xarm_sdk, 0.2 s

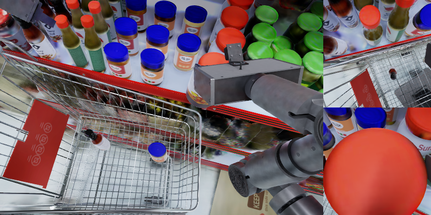R 519 -218 183, 74 3 -67, 5 -100 1, 77. L 648 157 235, 39 -26 -89, -59 -81 -2, 80. Camera 255 -39 562, 42 -11 -90, -13 -99 6
right.set_servo_cartesian([518.7, -217.6, 182.6, 179.3, -48.2, 3.4])
right.set_gripper_position(814)
left.set_servo_cartesian([647.9, 157.3, 234.7, -178.9, -27.7, -36.5])
left.set_gripper_position(847)

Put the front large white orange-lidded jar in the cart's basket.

right.set_servo_cartesian([513.4, -205.0, 183.6, 179.3, -48.3, 6.9])
right.set_gripper_position(382)
left.set_servo_cartesian([648.0, 157.2, 234.5, -178.9, -27.7, -36.5])
left.set_gripper_position(843)
